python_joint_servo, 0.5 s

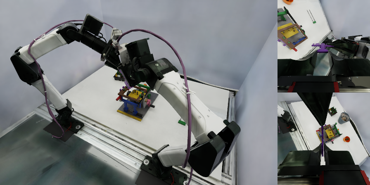R joints 63 59 79 -48 6 -11, 156 -54 334, 49 73 -48, 87 -44 22, 6. L joints -41 76 96 -55 25 -36, 190 23 367, 29 -81 -51, -44 -58 68, 42. Camera -290 -340 692, 68 37 -63, 47 -88 -1
right.servo_j([1.103, 1.037, 1.373, -0.836, 0.111, -0.193])
right.gripper.move(0.006)
left.servo_j([-0.716, 1.322, 1.681, -0.963, 0.441, -0.620])
left.gripper.move(0.042)

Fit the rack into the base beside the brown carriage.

right.servo_j([1.111, 1.068, 1.419, -0.867, 0.120, -0.179])
right.gripper.move(0.026)
left.servo_j([-0.718, 1.320, 1.685, -0.969, 0.439, -0.621])
left.gripper.move(0.000)
